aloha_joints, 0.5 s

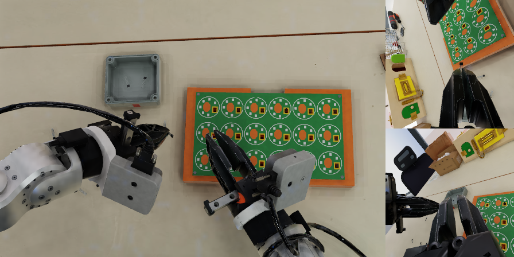R joints -16 -25 39 -24 42 8 -22, 302 11 117, 86 51 -7, 46 -83 -31, 8. L joints -84 76 -98 -7 -10 -14 -14, 317 80 97, 40 -65 -64, -61 34 -72, 2. Camera 163 -12 690, 26 9 -96, 1 -100 -8
[-1.458, 1.329, -1.711, -0.115, -0.181, -0.249, -0.238, 0.02, -0.278, -0.435, 0.686, -0.415, 0.733, 0.136, -0.391, 0.10]

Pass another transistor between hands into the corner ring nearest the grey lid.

[-1.322, 1.289, -1.591, -0.156, -0.387, -0.204, -0.103, 0.00, -0.273, -0.407, 0.695, -0.320, 0.682, 0.017, -0.299, 0.10]
